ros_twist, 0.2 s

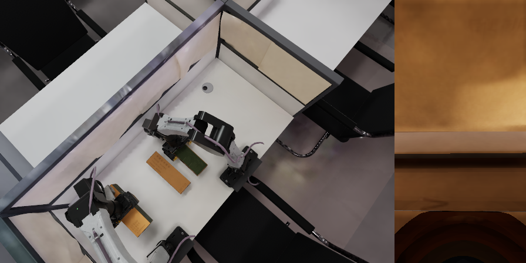R 242 -113 26, -38 2 -92, -1 -100 -2, 76. L 216 201 160, -20 0 -98, -1 -100 1, 66. Camera 75 -30 1009, 17 -19 -97, -74 -67 0

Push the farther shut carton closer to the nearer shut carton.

right_twist: {linear: {x: -0.054, y: -0.010, z: 0.106}, angular: {x: 0.63, y: -0.34, z: -0.05}}
right_gripper: {position: 0.079}
left_twist: {linear: {x: 0.000, y: 0.000, z: 0.000}, angular: {x: 0.00, y: 0.00, z: 0.00}}
left_gripper: {position: 0.063}
